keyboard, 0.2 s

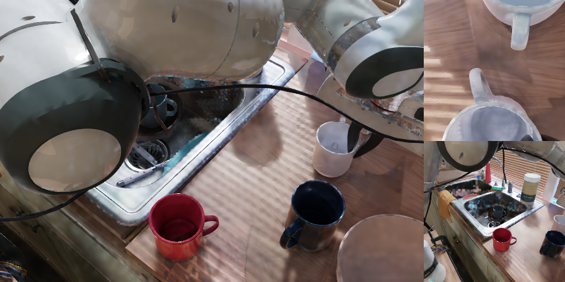R 260 644 493, -8 100 6, 82 10 -56, 6. Camera 716, 0 78 63, 100 0 0

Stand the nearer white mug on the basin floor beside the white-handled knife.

> a3 r14 s1 x6
